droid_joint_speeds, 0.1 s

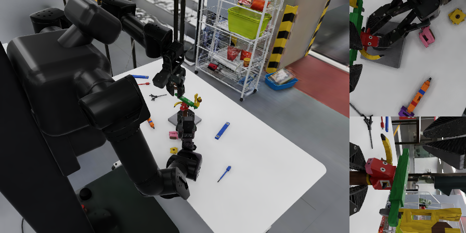R joints -12 -24 47 -69 -26 -32 19, 458 17 76, 61 79 1, 79 -61 -1, 22. L joints -91 29 -100 -113 -17 17 -86, 412 39 183, 15 11 -98, -36 93 5, 23. Camera -163 -689 924, 45 57 -69, 79 -61 1

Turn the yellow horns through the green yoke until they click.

[0.00, 0.00, 0.00, 0.00, 0.00, 0.00, 0.00, 1.00, 0.12, -0.23, -0.23, -0.24, -0.44, 1.13, -0.11, 0.75]
